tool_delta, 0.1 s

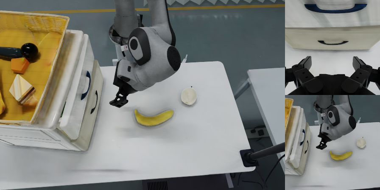R -115 669 365, -64 77 6, 9 -1 100, 85. Camera 865, 0 88 47, 100 -1 0

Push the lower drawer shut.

done
